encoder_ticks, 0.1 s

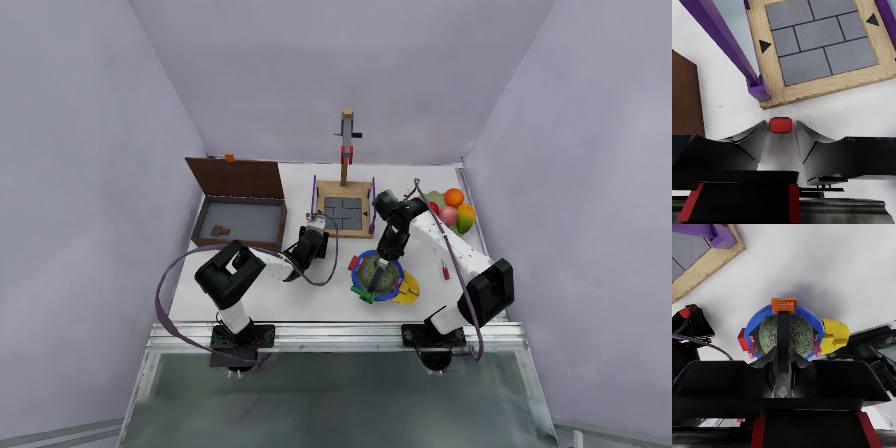R joints 31 88 76 -72 6 59, 223 -154 154, 13 -4 -99, -46 -89 -2, 18. L joints -43 100 35 30 -23 -14, 332 80 27, 81 -23 -53, -27 -96 0, 51. Camera -132 25 973, 50 -2 -87, -1 -100 2
2406,3045,2914,1224,2112,2715,18,1559,3189,2452,2391,1787,1889,51

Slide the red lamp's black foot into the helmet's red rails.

2406,3045,2914,1224,2112,2715,0,1559,3189,2452,2391,1787,1889,11
